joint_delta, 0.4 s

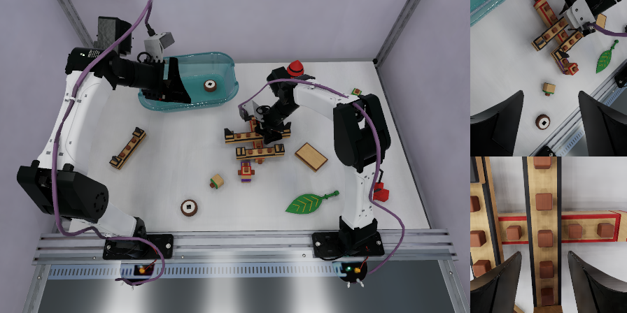R joints 23 119 89 -49 -30 -68, 361 -83 50, -6 53 -85, 100 9 -2, 51. L joints -8 88 98 -64 37 4, 325 162 297, 38 -66 -65, -51 -74 45, 63. Camera -165 17 872, 48 0 -88, -1 -100 -1

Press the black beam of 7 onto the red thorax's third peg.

R485467556417501482501 L500500500500500500499
